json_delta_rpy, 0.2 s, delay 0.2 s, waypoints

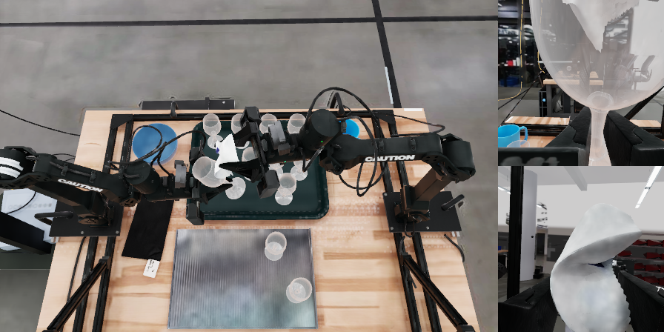R -9 60 466, -23 94 26, 97 22 5, 39. L -5 61 312, 2 -99 14, -100 -2 1, 8. Camera -302 4 1047, 42 1 -91, -1 -100 -1

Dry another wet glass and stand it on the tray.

{"right": {"position": {"x": -0.3, "y": -0.7, "z": -0.4}, "rotation": {"roll": -0.1, "pitch": 0.2, "yaw": -0.5}, "grip": 0.43}, "left": {"position": {"x": 1.1, "y": 1.1, "z": 0.0}, "rotation": {"roll": 1.5, "pitch": 9.3, "yaw": 16.9}, "grip": 0.00}}
